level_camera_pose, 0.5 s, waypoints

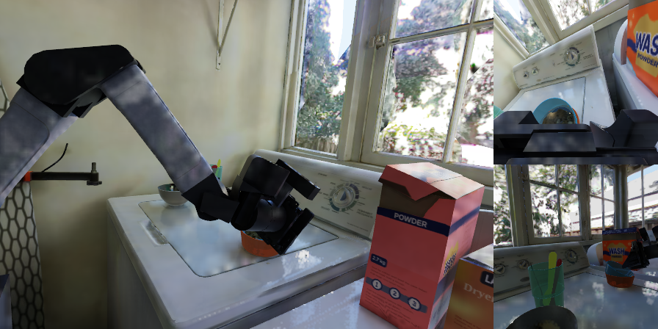R 95 232 555, 58 29 76, 65 40 -65, 54. Camera 293, 1 15 99, 100 -8 0
R524558389558529576565540435054

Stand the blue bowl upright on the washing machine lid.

R524558389558530576565540435010
